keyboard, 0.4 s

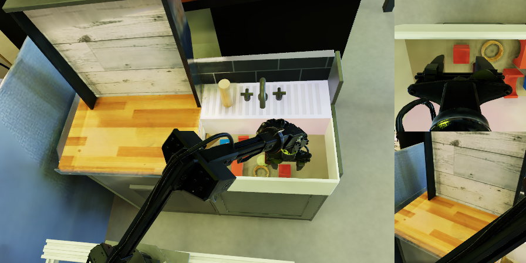R 82 719 276, 0 100 0, -99 0 10, 46. Camera 700, -17 87 47, 98 19 0

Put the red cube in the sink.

> d1 r58 w1 z10
